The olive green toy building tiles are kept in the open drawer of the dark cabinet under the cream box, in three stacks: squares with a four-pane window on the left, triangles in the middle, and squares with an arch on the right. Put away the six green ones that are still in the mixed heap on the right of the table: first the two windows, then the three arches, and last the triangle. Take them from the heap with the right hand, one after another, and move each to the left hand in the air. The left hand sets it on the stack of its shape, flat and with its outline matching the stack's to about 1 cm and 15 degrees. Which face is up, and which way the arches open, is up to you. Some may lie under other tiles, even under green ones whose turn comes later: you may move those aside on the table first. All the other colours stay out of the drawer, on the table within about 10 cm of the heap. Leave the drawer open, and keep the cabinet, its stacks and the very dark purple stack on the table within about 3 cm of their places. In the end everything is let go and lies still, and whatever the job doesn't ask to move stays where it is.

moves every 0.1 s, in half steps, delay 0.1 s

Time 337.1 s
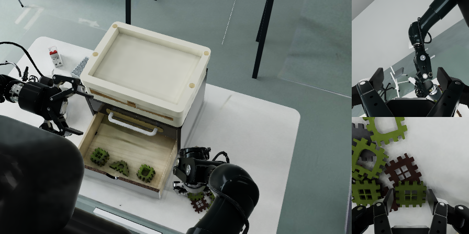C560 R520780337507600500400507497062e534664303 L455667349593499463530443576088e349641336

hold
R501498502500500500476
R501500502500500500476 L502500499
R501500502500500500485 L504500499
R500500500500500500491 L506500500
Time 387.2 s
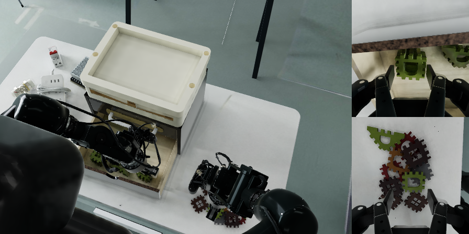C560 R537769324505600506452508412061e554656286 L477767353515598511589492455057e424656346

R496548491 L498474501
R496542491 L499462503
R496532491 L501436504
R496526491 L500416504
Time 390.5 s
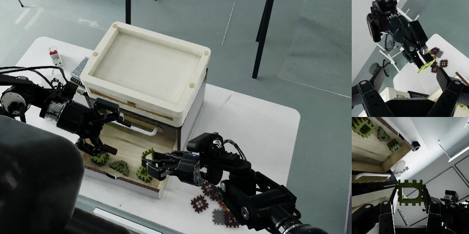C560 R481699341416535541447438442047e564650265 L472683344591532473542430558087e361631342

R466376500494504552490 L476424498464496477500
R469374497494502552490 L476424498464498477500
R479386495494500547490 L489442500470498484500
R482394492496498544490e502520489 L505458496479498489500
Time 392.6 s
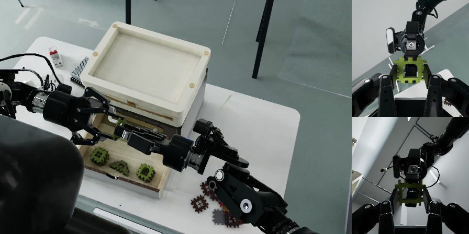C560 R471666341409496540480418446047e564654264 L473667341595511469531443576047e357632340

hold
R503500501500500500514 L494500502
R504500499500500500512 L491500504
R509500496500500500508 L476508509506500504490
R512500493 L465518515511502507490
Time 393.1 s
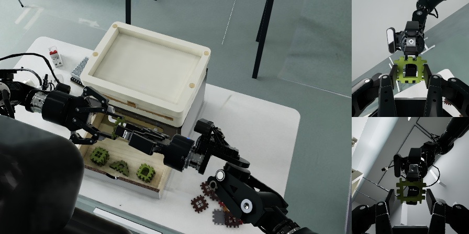C560 R472666341409496541480418446058e564654263 L470668342594512470532442575047e357632340

R525508488497500497500e505510473 L487550516525502514490
R537516486496502495500e505510464 L514580510536502523490
R544566498481506484500 L525590503540506526490
R541602508469506473500 L523592500542510527490
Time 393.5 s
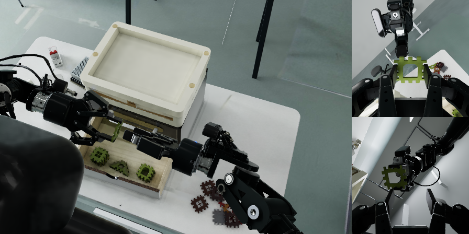C560 R479676340410508542472415455058e565654259 L471685345590536474544430556047e360632342

R548616509465508469500 L522592502540512527490
R552612508466510466500 L522590502540514527490
R560608505466512466500 L519590504539516530490
R563604504468512467500e501502502 L516590503537518531490
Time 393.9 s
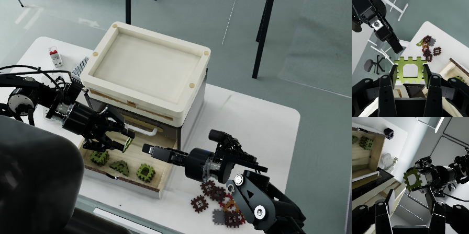C560 R489698340417537543452415478058e565653258 L474701347579558480561428533047e370632347

R571602501468514467500e499502503 L512590504537520531490e568508526
R573604494466516468500 L512588504535522531490e573510524
R579602489468516465500 L510586505532524533490
R581590495470518466500 L508586505532526535490
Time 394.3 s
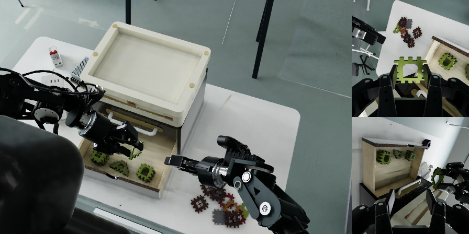C560 R508724339438569538429431509058e565653259 L476722350558581489581442501047e387634351

R587584493472520466500 L507582506530526534490
R590582489472518466500 L507580506528528534490
R596574487474520465500 L504578509527528537490
R599570484476522464500 L503576507525530538490
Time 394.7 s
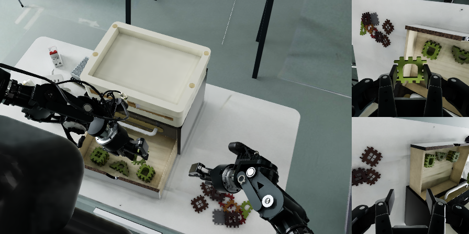C560 R525740335460587529418452531058e564653262 L477736352537593497590463478047e404636351

R603564484478524464500 L502582506522530536490
R604560482477524462500 L502588506520530535490e609542465
R608550480479524461500 L500594500511520524490e579556472
R610544480481524460500 L501594497504508509490
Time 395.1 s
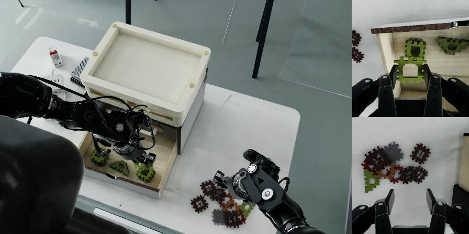C560 R552755328496599515418488556058e562655268 L478756354516599506590488457047e422645347

R594544483485522465500e485498544 L498574494
R575546489489518470500e482502549 L498552494
R540536508498506484500 L499534496
R505536513 L499524496
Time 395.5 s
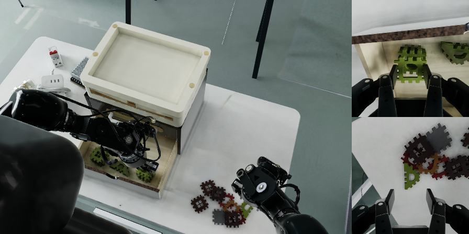C560 R565764326513599508423505564058e560657274 L477766354515599505590489457047e425653345

R494526502 L499512498
R495512498e495496515 L499504496
Re496490512
R501490515
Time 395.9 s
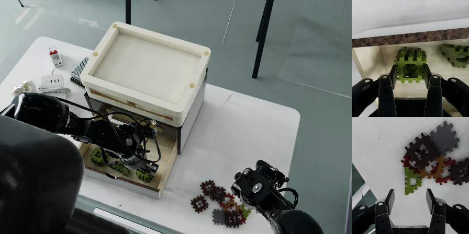C560 R564768324513599507423505564058e559658276 L477766353515599505590489457047e425655345

R499490515
R500494511
R500496506
R500498504
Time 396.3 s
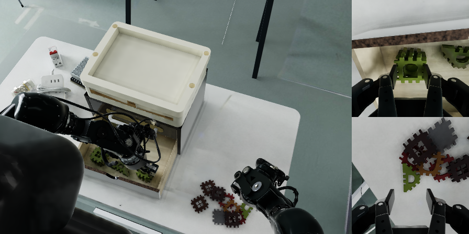C560 R564767326513599508423505564058e559657276 L477766353515599505589489457047e425655345

hold
hold
hold
hold
R500508500 L500500500501500502514
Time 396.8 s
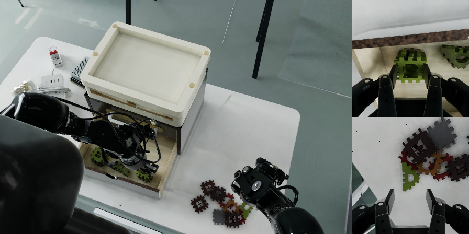C560 R564767326513599508423505564058e559658277 L477767353515599505589489457047e425655345

R500516500 L500498500501500502511
R500532496 L503494501500500500508
R500548489e484520525 L501490502
R498548488e482518526 L500476500
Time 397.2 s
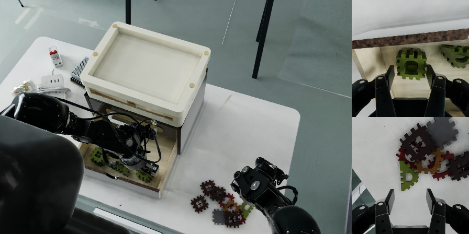C560 R565772326513599508423504564058e558660279 L477766353514599505589489457057e425654345

R497536499 L498464501
R496528501 L500440504
R498528488 L500422506
R498522490 L502432506
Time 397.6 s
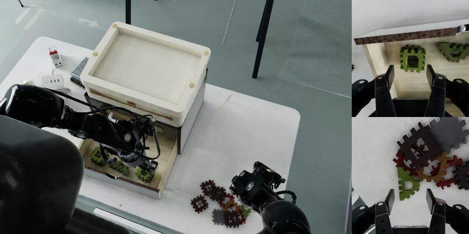C560 R564777327513599509423504564058e555663282 L477753353514599505590489457057e423647346

R498518490 L501452504
R498512490e493502509 L501476502
R498510490e495500508 L501490502e503486497
hold
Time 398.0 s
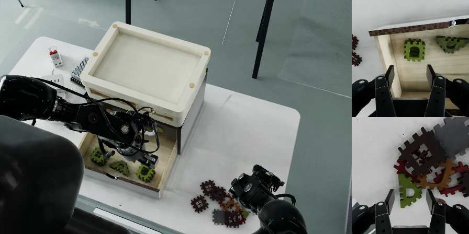C560 R564779326513599508423505564058e555664283 L477749353514599505590489457057e422641346

R500498504
hold
hold
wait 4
R499500498499500498473 L500496500500500500530
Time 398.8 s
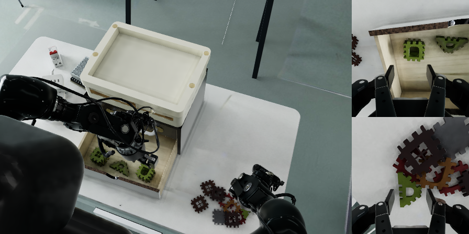C560 R564779326513599508423505564053e554663283 L477749353514599505590490457063e422640346

R500500500499500498473 L500490500500500500530
R498500501500500500483 L500480500498502494519
R499502498500500500492 L500472500498502490500
R505492496500500500492 L501466497495504482500e469466508
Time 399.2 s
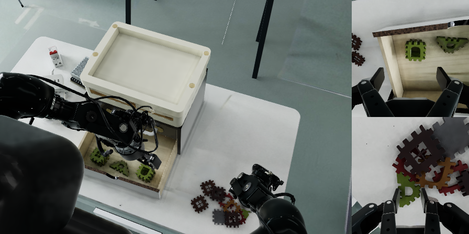C560 R564779326513599508423505564039e555662283 L478745352519598503588484455087e418637347

R507480495500500500492 L504460494493508475500e455466511
R493456503502504506490e511456494 L497452499492510473500
R475438507506506511490e515442488 L498446494490510469500
R439426525514512525490 L498442494492508467500
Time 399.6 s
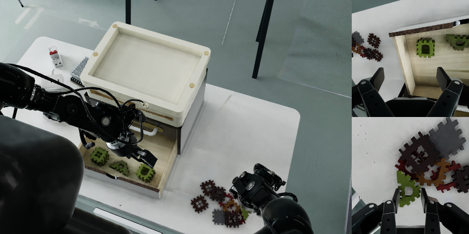C560 R559770326506599510426498567039e557656280 L479735349539592494578464449087e407632349

R409426530518520536490 L497440493492508467500
R400422529518520540490 L497438493492508467500
R401420527516520541490 L496438491491508465500
R403414526515520539490 L493436492491508465500
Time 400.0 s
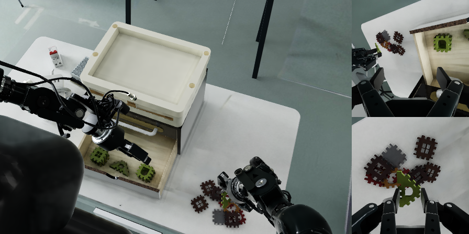C560 R540757332482596521439473574039e560649274 L479724346557581486564445447087e394630350

R404412524513518540490 L491436493492508467500
R408410522511518541490 L492434495492506467500
R412408521509516541490 L491432493492506467500
R415402517507514540490 L489430493494506466500
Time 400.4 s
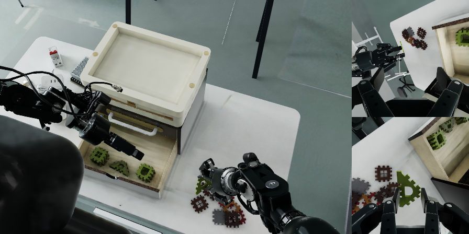C560 R518736337455583533464449579039e563644267 L477708343575561476542427447087e380630349

R417400517505514541490 L487430494493506464500
R418398514505512541490 L483428496493506464500
R421396511503512542490 L482428498494504466500
R424392509503510542490 L482428498494504466500e445528485
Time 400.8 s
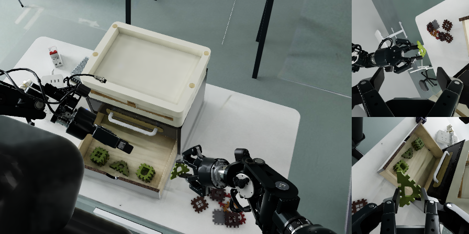C560 R500714339435565540490441580039e563641262 L475692341587539469519416449087e369633347

R428390508502508540490 L481428496495504465500e445534485
R431386505500508540490 L477426500495502464500
R432386502499506541490 L474426499495504464500
R438386500499504541490 L476432498494504468500
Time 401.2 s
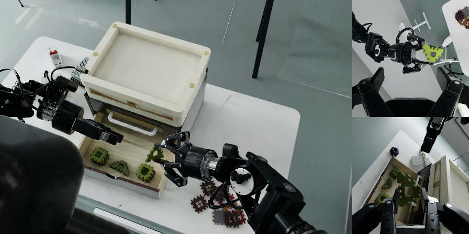C560 R487694341422545544511441580039e563639260 L471678339592517464496413451087e361639344

R441384497499502541490 L476436505495500470500
R448390494497502537490 L496458501496498478500
R455398494498500535490 L518480495496498489500
R460442502500500522490 L523492487e506532504
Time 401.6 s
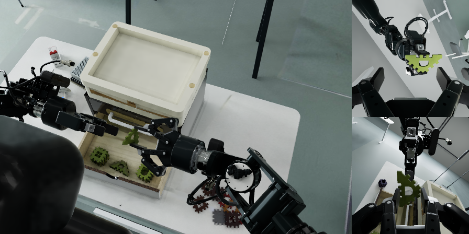C560 R476669341413520545530449581039e563638260 L471668338593501463483413453087e355650342

R461482510501500508490 L520498490e503534501
R474498505 L509502496
R489498498 L503502497
hold
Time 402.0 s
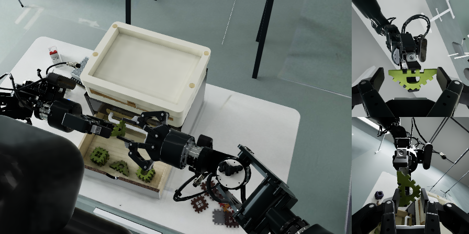C560 R472668342413518545531450580039e563638262 L473668337593501463482413454087e356653342

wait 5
L496504501501504502500
L493506503503510503500
L494502507503506501500
L500500506e499510498
